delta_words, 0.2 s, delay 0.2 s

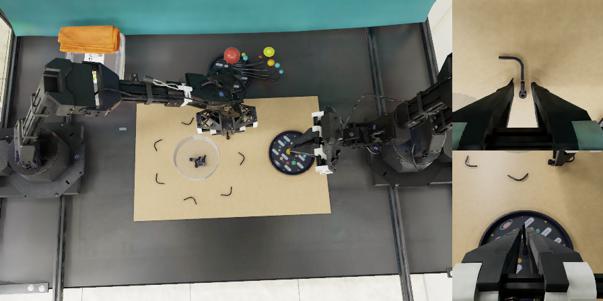R 163 1012 314, -86 51 -1, 0 1 100, 1. L -9 1049 375, 1 100 -1, 99 -1 10, 17. Camera 1066, -1 96 29, 100 1 0

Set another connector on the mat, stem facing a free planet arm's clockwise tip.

R tipaway 0 close 1 L left 7 up 30 near 6 cw 10 open 1
